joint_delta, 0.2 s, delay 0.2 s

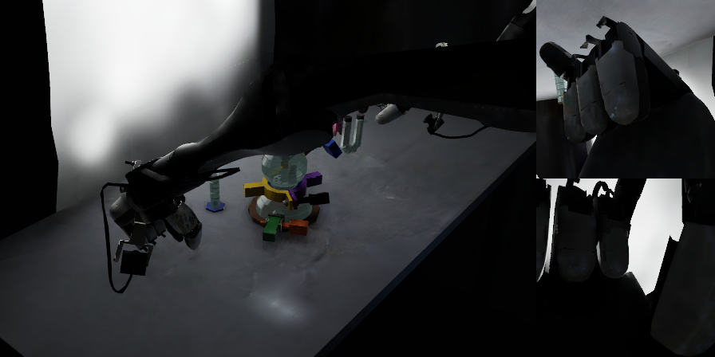R joints -58 -46 38 42 59 -49, 396 -125 160, 22 95 -20, -97 22 -3, 30, tips 43 101 69, 46 46 74, 27 74 5, 40 74 -9, 51 73 -27. L joints 51 -67 107 61 -28 -41, 484 297 46, -25 -84 -48, 95 -12 -29, 30, tips 35 -101 69, 35 -45 71, 12 -75 5, 24 -76 -10, 38 -77 -26. Camera -248 942 737, 56 -66 -51, -76 -65 0

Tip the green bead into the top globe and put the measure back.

R500500500500500500505t500500500i500501500r500500500 L499434616501442510507t500500500i500500500l500500500
